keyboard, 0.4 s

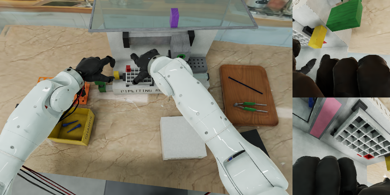R -4 672 416, -24 97 -4, 12 -1 -99, 89, tips -67 -86 183, -53 -211 202, -24 -119 108, -11 -113 98, 0 -120 88. L -133 661 403, 64 77 3, -4 -1 100, 41, tips -51 126 202, -39 172 197, -32 128 106, -16 126 95, -5 130 83. Camera 777, 1 91 41, 100 -1 0

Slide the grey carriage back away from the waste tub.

R> d15 r5 s30 i1 e4 j4 x4 thumb 2 -1 1 index 3 3 1 L> d1 z3
